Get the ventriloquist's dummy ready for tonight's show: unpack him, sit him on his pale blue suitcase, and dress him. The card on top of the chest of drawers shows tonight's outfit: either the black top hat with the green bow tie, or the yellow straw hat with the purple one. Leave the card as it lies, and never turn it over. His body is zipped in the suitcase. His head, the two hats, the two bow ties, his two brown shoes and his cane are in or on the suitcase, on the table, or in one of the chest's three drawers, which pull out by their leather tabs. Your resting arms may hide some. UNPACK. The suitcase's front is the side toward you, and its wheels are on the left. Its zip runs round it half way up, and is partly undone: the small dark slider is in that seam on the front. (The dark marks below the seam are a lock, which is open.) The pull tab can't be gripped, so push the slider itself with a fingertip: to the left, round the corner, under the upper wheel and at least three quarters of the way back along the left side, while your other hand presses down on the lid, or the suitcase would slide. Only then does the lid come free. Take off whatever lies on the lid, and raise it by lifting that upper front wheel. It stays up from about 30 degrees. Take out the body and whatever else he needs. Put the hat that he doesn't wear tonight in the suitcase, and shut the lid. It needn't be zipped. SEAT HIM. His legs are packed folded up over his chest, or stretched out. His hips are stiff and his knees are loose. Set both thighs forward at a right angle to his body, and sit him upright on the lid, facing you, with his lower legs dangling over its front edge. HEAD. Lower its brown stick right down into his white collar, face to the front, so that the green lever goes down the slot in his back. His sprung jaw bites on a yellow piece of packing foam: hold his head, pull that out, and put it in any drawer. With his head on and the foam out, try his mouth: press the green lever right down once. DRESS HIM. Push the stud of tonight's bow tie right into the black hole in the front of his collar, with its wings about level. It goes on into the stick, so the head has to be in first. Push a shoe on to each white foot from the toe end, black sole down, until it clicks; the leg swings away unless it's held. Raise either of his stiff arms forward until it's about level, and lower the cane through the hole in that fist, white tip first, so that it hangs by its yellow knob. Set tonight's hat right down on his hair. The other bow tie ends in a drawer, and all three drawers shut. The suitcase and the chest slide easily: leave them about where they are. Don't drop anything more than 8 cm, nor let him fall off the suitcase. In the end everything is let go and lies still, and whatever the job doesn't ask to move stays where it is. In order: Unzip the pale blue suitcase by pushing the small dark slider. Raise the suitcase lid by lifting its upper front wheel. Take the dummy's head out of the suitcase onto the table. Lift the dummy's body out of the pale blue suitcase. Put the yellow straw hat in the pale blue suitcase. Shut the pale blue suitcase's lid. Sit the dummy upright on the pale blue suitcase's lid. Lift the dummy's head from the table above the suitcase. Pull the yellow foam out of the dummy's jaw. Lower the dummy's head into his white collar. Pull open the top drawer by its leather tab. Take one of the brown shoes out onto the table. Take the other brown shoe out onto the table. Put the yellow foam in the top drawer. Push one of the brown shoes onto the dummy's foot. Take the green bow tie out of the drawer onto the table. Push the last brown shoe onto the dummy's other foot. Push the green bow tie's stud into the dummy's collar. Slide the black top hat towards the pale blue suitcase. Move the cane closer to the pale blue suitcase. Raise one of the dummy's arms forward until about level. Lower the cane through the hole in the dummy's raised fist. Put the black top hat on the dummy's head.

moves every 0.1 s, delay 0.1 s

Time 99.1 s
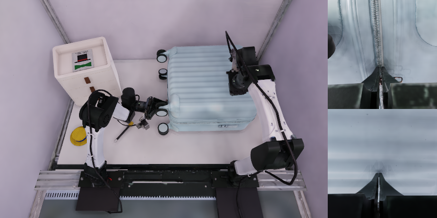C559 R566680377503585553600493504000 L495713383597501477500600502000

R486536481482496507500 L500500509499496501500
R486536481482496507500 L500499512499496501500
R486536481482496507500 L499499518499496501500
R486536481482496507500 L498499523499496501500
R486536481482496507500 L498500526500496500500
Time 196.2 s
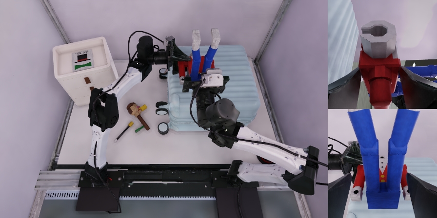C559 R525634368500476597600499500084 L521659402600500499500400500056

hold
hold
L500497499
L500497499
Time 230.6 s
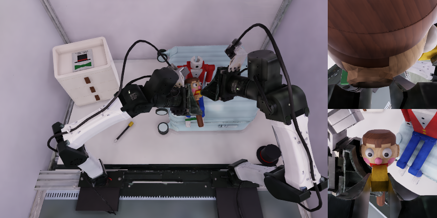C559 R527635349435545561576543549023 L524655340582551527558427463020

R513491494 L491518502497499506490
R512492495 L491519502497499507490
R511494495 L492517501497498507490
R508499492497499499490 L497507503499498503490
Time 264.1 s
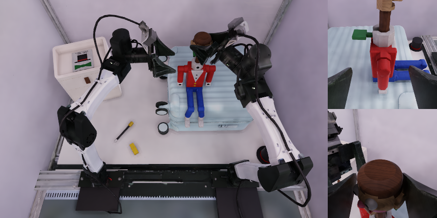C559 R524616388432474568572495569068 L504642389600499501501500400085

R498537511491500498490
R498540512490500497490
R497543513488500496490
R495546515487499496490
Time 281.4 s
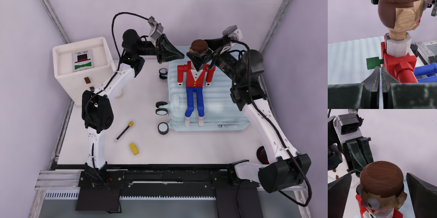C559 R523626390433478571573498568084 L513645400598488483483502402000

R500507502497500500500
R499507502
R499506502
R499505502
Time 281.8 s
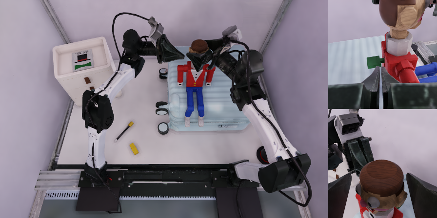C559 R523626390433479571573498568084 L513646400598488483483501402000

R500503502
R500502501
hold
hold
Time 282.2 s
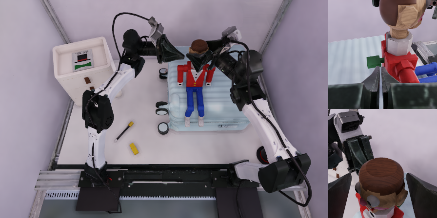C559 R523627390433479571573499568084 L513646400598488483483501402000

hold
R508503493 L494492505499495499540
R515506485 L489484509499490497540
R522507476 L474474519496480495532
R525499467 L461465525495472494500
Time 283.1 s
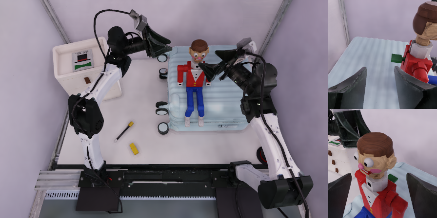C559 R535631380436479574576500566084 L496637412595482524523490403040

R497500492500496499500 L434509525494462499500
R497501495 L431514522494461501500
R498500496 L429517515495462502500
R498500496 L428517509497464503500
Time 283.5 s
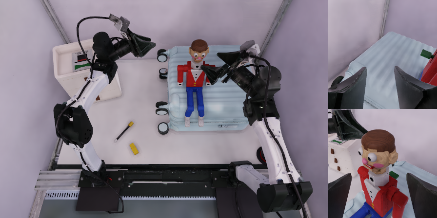C559 R535631379434480572574500567084 L476643420579487560557480420040

R499499497 L428521503497466505500
R499499498 L429524500497467506500
R500499498 L430528495496468507500
R500498498 L432530491496469507500
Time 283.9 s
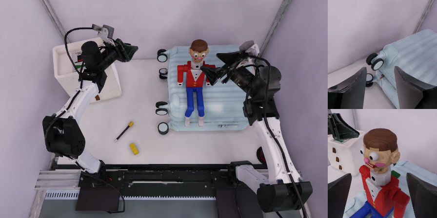C559 R535631379433480572573500568084 L455651422555496583581478445040

R501498499 L433532487496470508500
R500498499 L434532484496471509500
L436533480495473509500
L437533477495474510500
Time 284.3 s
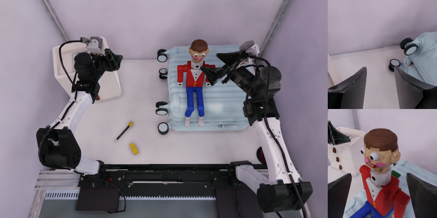C559 R535631378433480571573500568084 L435663419528506596594480474040

L439535473494475510500
L441536471494475510500
L443537469493476510500
L444538469493476511500
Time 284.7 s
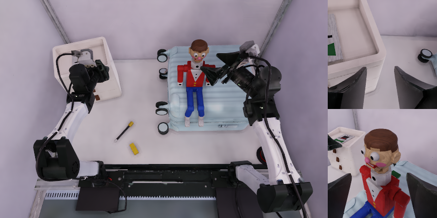C559 R535631378433480571573499568084 L419673412505516599599486497040

L444539470492477511500
L444541471492477511500
L460527479495484509500
L477513487498491507500
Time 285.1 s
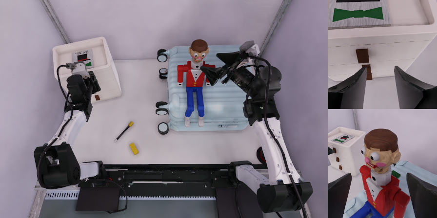C559 R535631378433480571573500568084 L400689403477528593597497525040

L493497495502498505500
L499494498503500503500
L500494498504501503500
L501494498504501502500
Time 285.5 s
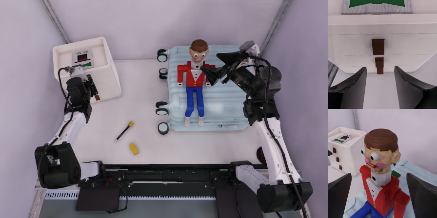C559 R535631378433480571573500568084 L398690402473528592596499528040

L501494499504501502500
L501494500503501501500
L501494502503501501500
L501497502
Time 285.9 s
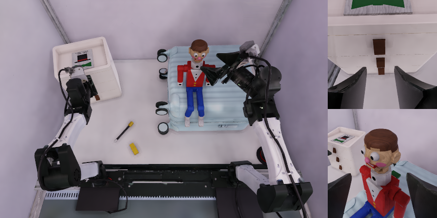C559 R535631378433480571573500568084 L397689402473526593596500528040

L501499501
hold
hold
hold
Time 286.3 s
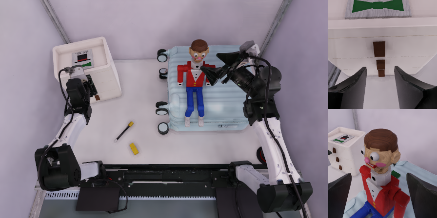C559 R535631378433480572573500568084 L397688402473524593596501528040

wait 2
L498503507
L496506514
L496505514
L495506517
L494499518
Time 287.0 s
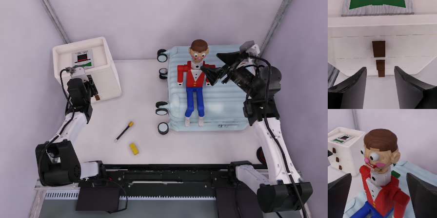C559 R535631378433480572573500568084 L397692404473527592596501528040

L493494520
L494491518503500500500
L495486517504500501500
L496484517505501501500
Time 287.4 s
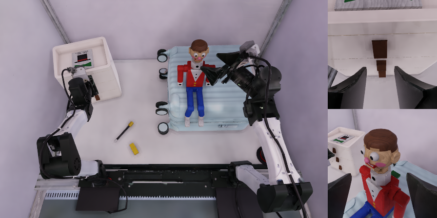C559 R535631378433480572573500568084 L396695407473529592596501528040

L495486518504501501500
L495488519504501500500
L494489519503500500500
L495487517504500500500
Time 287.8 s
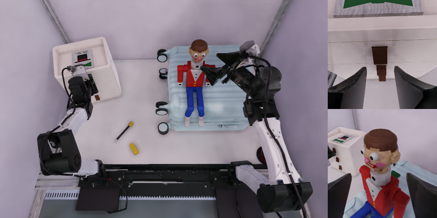C559 R535631378433480572573500568084 L395696409473528592596501528040

L496486514504500501500
L497485511504500501500
L497486510504500500500
L497487510503500500500
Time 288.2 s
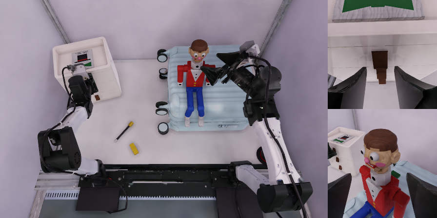C559 R535631378433480572573500568084 L395695410473527592596501528040

L497487510503500500460
L498489508503500500460
L499494505501500500476
L499494503501500500484
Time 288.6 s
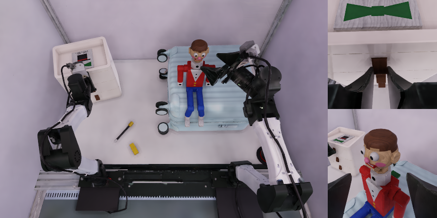C559 R535631378433480572573500568084 L394694412473526593596500528017

L499494503501500500485
L499495502502500501485
L499495501
L499495502
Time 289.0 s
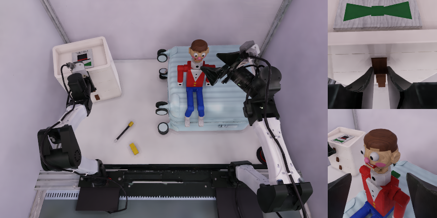C559 R535631378433480572573499568084 L394694412473527593596500527017

L499495502
L499495501
L499495501
L499495501
L499495501
L499495501
L499495501
L499495501
L500495501
L500495501
L500496501
L500495501
L500496501
L501496499
L502496496
L504498489
L505498483
L507499476
L508500470
L510500466
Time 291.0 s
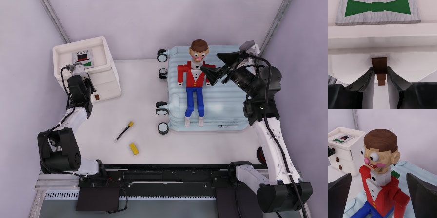C559 R535631378433480572573499568084 L395694408474525593596500527016

L510500462
L511500460
L512500459
L512500459
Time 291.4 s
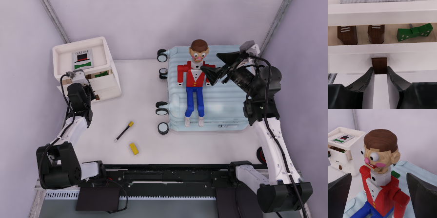C559 R535631378433480572573499568084 L397694400474524594596500526016

L512500460
L512500460499498499490
L511500461
L508503471498498499490
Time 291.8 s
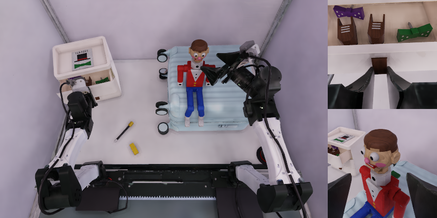C559 R535631378433480572573499568084 L401692388474523594596501526016

L508507473497498498490
L507512475496498498490
L507516474495498498490
L506516478495498498490
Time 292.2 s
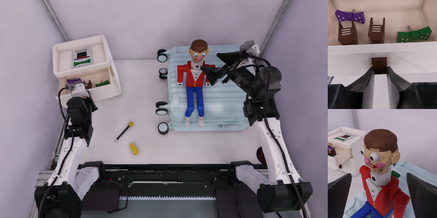C559 R535631378433480572573499568084 L403690382474521594596501526016

L505515481495498498490
L504515483495498498490
L504516482494498498490
L504516482495498498490
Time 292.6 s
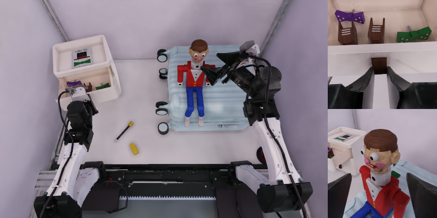C559 R535631378433480572573499568084 L404689378474521594596501527016

L504516483495498498490
L504517484495498498490
L503518486494498498490
L502514488495498498490
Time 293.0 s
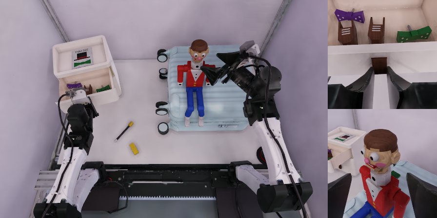C559 R535631378433480572573499568084 L404690375474522594596501527016

L501511491496498498490
L501510492497498498490
L501509493498498499525
L501508493498498499525
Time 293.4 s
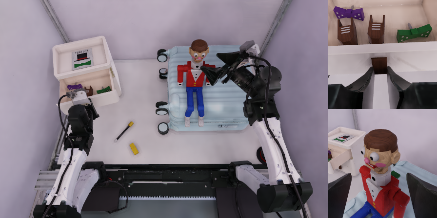C559 R535631378433480572573499568084 L405691374474524594596501527017

L500508494498498499523
L500520495493499498500
L501531497488500498500
L502532497487501498500
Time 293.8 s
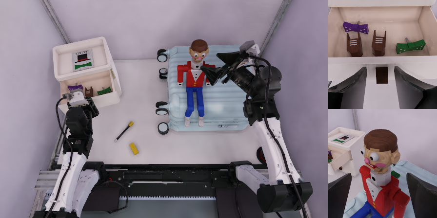C559 R535631378433480572573499568084 L404685374472514595596499529040

L502529495489501498500
L502523494491501498500
L502516495494501498500
L501509497496501499500
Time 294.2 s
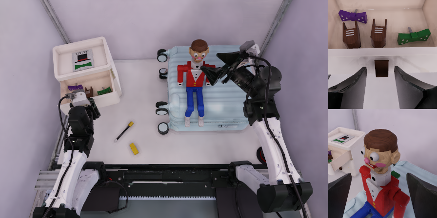C559 R535631378433480572573499568084 L405691373472522593596500529040

L501503499
hold
L501498501
L501498501
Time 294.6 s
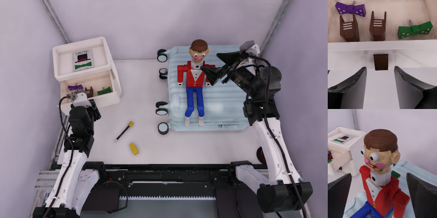C559 R535631378433480572573499568084 L405693373473525593596501528040

L500497501
L500497500
L500497500
L500497500
L499498501
L499498501
L499498500
L500498500
L500498500
L500499501
L500492498
L501486496
L502469493
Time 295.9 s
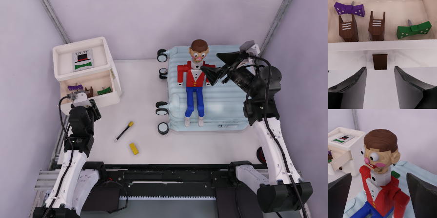C559 R535631378433480572573499568084 L405693372473526593596501527040

L502453492
L499438503491501500500
L495439513481503500500
L490464524468504497500
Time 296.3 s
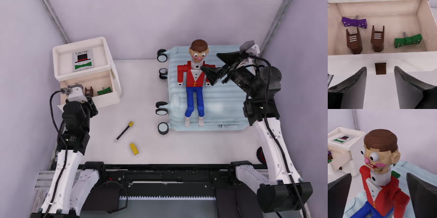C559 R535631378433480572573499568084 L405673373474526593596500527040

L488496527459506495500
L488527523455507491500
L490537519456509488500
L494540513467508489500
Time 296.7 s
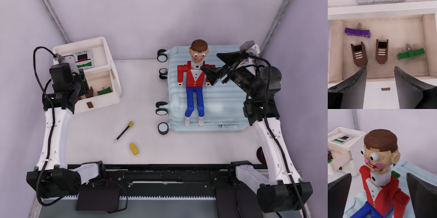C559 R535631378433480572573499568084 L399674388478561576597504525040

L497539510477507492500
L502536506487506495500
L501528509494504498500
L500518508498503500500
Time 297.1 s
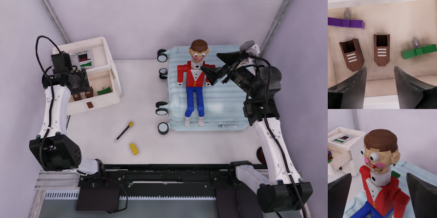C559 R535631378433480572573499568084 L398685391486576564598501521040

L499513505
L499507504
L499503503
L499504502
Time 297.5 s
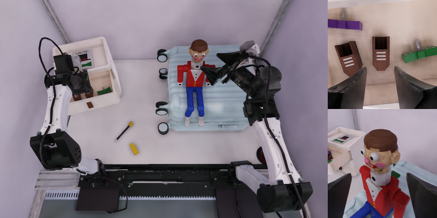C559 R535631378433480572573499568084 L398687392486576564598501521040

L500504501
L500504500
L500504500
L499503500
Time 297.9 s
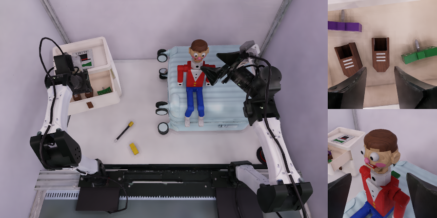C559 R535631378433480572573499568084 L398688393487576564598501519040

hold
hold
hold
hold
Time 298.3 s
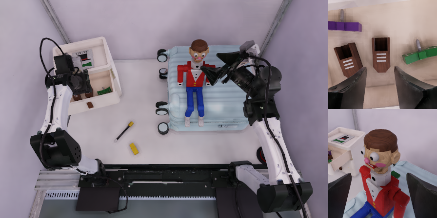C559 R535631378433480572573499568084 L398688393487576564598502519040

hold
L500502502
L499504504
L498511508
L497516511
L497514509
L497512510
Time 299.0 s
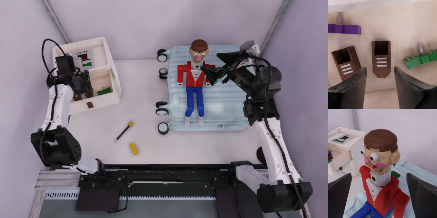C559 R535631378433480572573499568084 L397692395487577563598502519040

L498508509
L498508509
L499507507
L499506506
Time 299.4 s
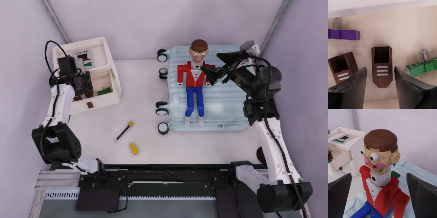C559 R535631378433480572573499568084 L397695397487577563598501519040

L499506506
L499507506
L499508506
L499508505
